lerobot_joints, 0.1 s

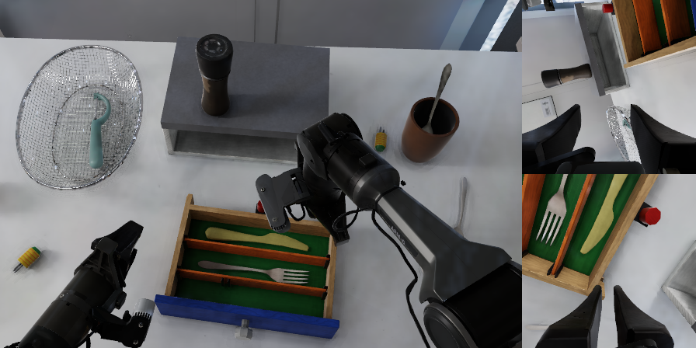R joints 34 118 -95 -4 69 -78, 373 -91 97, 9 -5 -99, 94 35 7, 13. L joints -26 75 -7 -2 -46 96, 284 180 143, 88 -35 -33, -23 28 -93, 54. Camera 5 7 861, 49 -1 -87, 2 -100 3
{"right_j1.pos": 33.7, "right_j2.pos": 117.9, "right_j3.pos": -94.8, "right_j4.pos": -4.0, "right_j5.pos": 68.8, "right_j6.pos": -77.5, "right_grip.pos": 14, "left_j1.pos": -26.1, "left_j2.pos": 74.9, "left_j3.pos": -7.1, "left_j4.pos": -2.1, "left_j5.pos": -45.8, "left_j6.pos": 96.1, "left_grip.pos": 54}

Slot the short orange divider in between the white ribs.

{"right_j1.pos": 30.8, "right_j2.pos": 119.4, "right_j3.pos": -96.3, "right_j4.pos": -9.0, "right_j5.pos": 68.4, "right_j6.pos": -86.0, "right_grip.pos": 17, "left_j1.pos": -26.1, "left_j2.pos": 74.9, "left_j3.pos": -7.1, "left_j4.pos": -2.1, "left_j5.pos": -45.8, "left_j6.pos": 96.1, "left_grip.pos": 55}
